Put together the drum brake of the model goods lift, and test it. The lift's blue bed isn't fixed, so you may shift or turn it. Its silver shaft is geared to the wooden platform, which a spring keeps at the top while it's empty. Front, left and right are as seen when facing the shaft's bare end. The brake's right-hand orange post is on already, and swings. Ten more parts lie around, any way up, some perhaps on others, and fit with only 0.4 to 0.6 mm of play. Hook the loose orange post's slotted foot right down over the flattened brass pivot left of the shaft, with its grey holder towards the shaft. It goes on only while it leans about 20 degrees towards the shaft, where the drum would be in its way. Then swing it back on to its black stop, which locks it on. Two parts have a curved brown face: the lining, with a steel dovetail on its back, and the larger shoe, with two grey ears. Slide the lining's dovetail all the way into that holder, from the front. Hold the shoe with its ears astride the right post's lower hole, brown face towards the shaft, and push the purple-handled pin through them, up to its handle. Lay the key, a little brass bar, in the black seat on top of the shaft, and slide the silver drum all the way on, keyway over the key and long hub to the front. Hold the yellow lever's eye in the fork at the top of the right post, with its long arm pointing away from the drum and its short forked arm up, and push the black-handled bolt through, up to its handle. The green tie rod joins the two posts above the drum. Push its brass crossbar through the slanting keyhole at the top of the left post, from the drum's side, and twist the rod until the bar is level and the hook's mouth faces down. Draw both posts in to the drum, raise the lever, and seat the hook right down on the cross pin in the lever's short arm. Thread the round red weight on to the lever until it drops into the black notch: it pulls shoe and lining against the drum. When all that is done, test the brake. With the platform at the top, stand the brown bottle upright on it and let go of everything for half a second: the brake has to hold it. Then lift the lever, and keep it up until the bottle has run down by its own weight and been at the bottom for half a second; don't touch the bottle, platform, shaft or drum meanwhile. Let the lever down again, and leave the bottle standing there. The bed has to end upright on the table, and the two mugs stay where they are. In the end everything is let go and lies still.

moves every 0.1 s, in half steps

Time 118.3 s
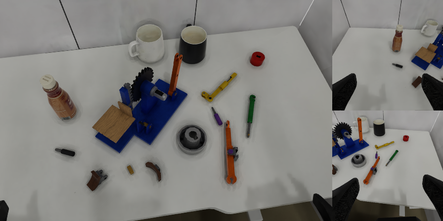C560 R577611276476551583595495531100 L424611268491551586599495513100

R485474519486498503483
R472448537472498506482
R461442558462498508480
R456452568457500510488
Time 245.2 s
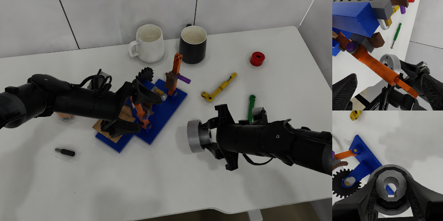C560 R526648316455577546520559421042 L493635323584553511549416524098

R479506523468536528490 L504498496
R479506525468536528490
R476504527466536530490
R476506527466536530490
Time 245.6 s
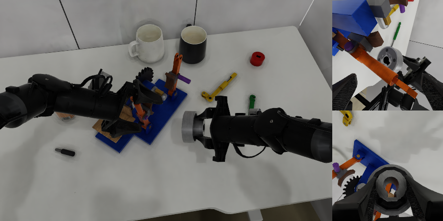C560 R521647321452576544492547412042 L493635323585552510549416523098

R476506529466536530490
R474506529466534530490
R474504531466534530490
R472504533466534530490
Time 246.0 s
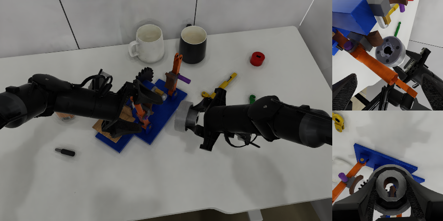C560 R517647327449575543470531410042 L493634322585552510549416523098

R472504533466534530490
R474506533468532530490
R478506529473526527490
R481506523475522523490
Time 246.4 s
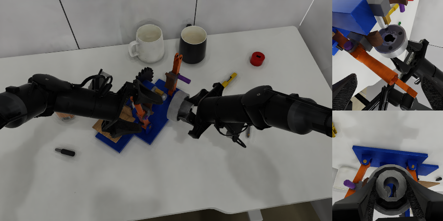C560 R513646333446573542452514414042 L493634322585552510549416523098

R485506513481514517490
R486506507485508511490
R486506505490504507490
R482504507492504508490
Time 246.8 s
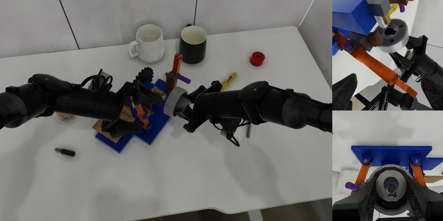C560 R511646335445573542447508416042 L493634322585552510549416523098

R480506505492502506490
R480506503492500504490
R484508501494500504490
R488508497494498502490
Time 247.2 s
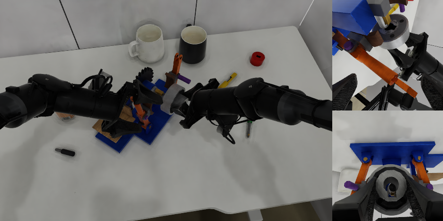C560 R509646338445572542445506417042 L493634322585552510549416523098

R492508496494498502490
R494506496
R494508494
R494508492
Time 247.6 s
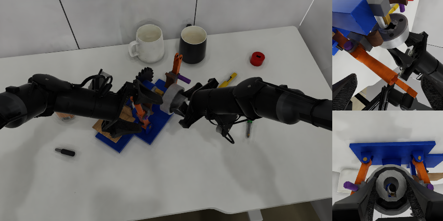C560 R509646338445572541445505417042 L493634322585552510549416523098

R496506494
R496504496
hold
hold
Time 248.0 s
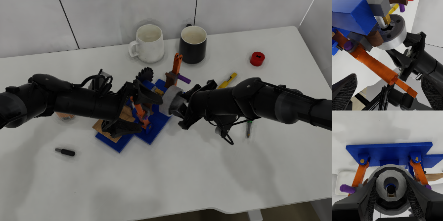C560 R508647337444573540445503416042 L493634322585552510549416523098

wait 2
R498500502502500502490
R494500502
R494500502
hold
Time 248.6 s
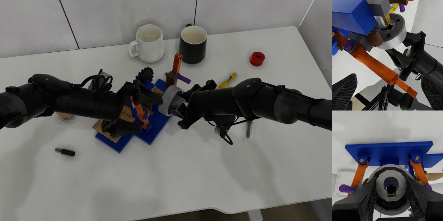C560 R508647337443572540445503416042 L493634322585552510549416523098

hold
hold
hold
hold
hold
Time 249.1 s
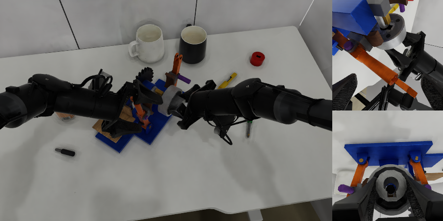C560 R508647337443572540446503416042 L493634322585552510549416523098

hold
hold
R500500502
R498498504
R498498504
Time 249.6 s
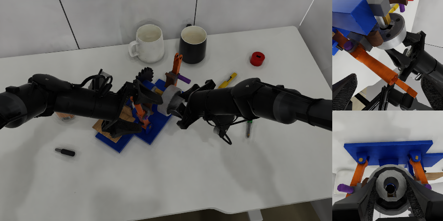C560 R507647337443572540446503416042 L493634322585552510549416523098

R498500504
R498502504500502500490
R496502504
R498500504
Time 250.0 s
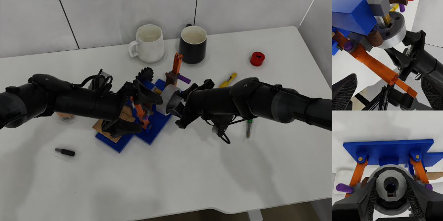C560 R507647338443572540446503416042 L493634322585552510549416523098

R498500504
hold
hold
hold
hold
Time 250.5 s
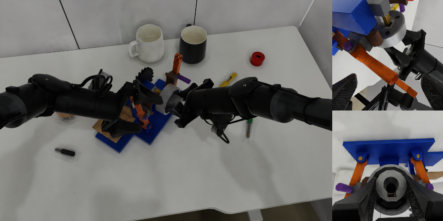C560 R506647338443572540445503416042 L493634322585552510549416523098

R498500502
R496500504
R494498506
R494498506502500498490
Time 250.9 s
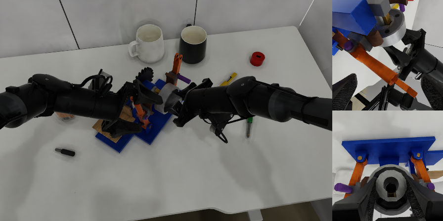C560 R505647339443572540445503417042 L493634322585552510549416523098

R494498504
R494498504
R496500504
hold
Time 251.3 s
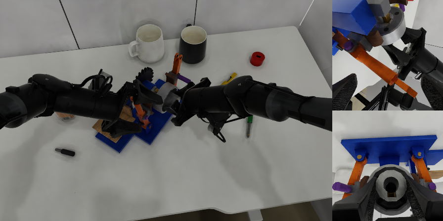C560 R504647339444572541444503417042 L493634322585552510549416523098

hold
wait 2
R494498504
R487498509
R483498511
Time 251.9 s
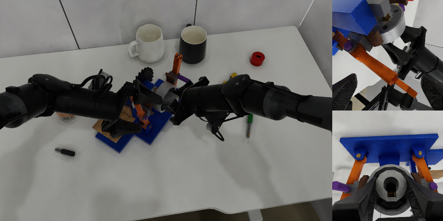C560 R504647340444572541445504417042 L493634322585552510549416523098

R483498511
R488498507
R488498507
R486498507
